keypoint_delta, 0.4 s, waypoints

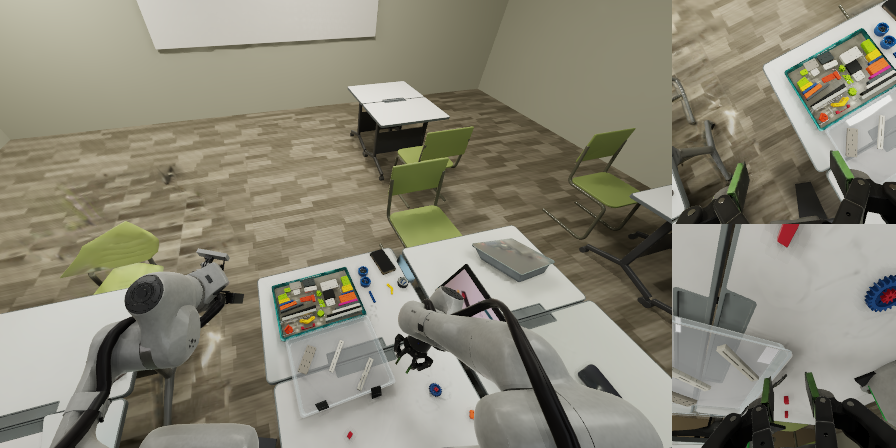R 244 1036 337, -31 90 -29, 75 5 -66, 38. L -324 741 428, 4 87 49, 100 1 -9, 88. Camera 1137, 1 71 70, 100 -1 0

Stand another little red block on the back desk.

R429498474518504478526504506
